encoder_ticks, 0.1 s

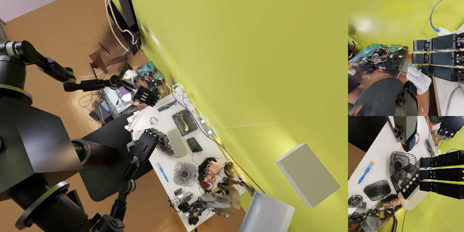R joints 79 -68 -115 -99 81 -19 -95, 336 -163 231, 20 -23 -95, -96 14 -24, 40, tips -110 -65 131, -108 -110 130, -83 -129 131, -61 -148 125. L joints -86 -76 -97 67 -90 -41 -28, 497 194 34, 43 59 -68, 86 -49 12, 18, tips -113 69 128, -104 106 126, -67 108 121, -46 128 115. Camera 393 -329 1278, 13 22 -97, 85 -52 0
2951,1271,741,918,2969,1832,966,40,-110,-65,131,-108,-110,130,-83,-129,131,-61,-148,125,1071,1178,945,2809,1028,1577,1732,18,-113,69,128,-104,106,126,-67,108,121,-46,128,115

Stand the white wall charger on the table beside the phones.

2951,1271,741,918,2969,1832,966,39,-110,-65,131,-107,-110,130,-83,-128,131,-61,-148,125,1078,1182,952,2839,1050,1583,1700,17,-113,69,127,-104,106,126,-67,108,121,-46,128,115
